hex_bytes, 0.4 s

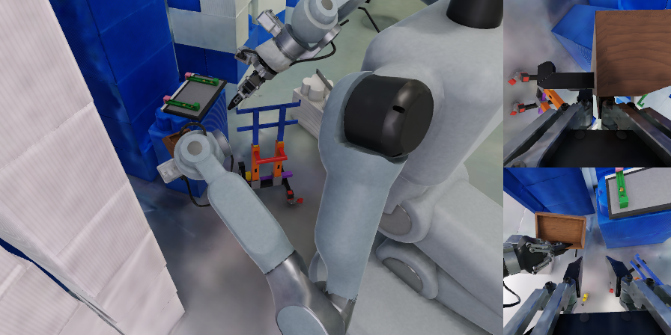R -49 524 693, -62 79 1, 32 24 91, 32. L -149 647 627, -16 70 69, -48 -67 57, 5. Camera 1000, 0 75 67, 100 0 0

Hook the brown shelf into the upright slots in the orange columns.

800800800800800800AEB62688D6FE70570C776FFF
